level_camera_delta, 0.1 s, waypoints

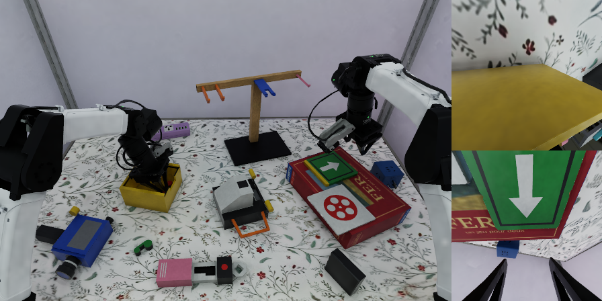R 357 518 621, 23 97 10, -40 0 92, 60. L -189 617 553, 32 94 -8, 92 -33 -19, 16. Camera 647, -1 65 76, 100 1 0

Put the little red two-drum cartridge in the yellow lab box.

R500520500500501500499 L499499500501501499510
